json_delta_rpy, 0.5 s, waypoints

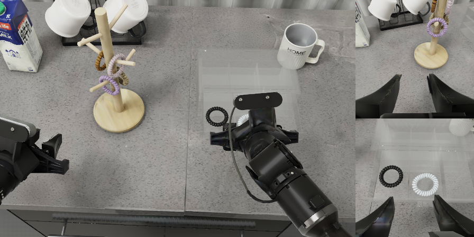R 349 -158 148, 69 2 -73, 5 -100 2, 55. L 298 232 169, 82 -17 -54, -22 -98 -2, 34. Camera -7 -33 793, 50 2 -87, 4 -100 0

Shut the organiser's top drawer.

{"right": {"position": {"x": -21.8, "y": -34.9, "z": -64.9}, "rotation": {"roll": -3.2, "pitch": 5.4, "yaw": -2.4}, "grip": 0.57}, "left": {"position": {"x": 50.0, "y": -69.0, "z": 50.0}, "rotation": {"roll": -1.0, "pitch": -7.9, "yaw": -1.7}, "grip": 0.40}}
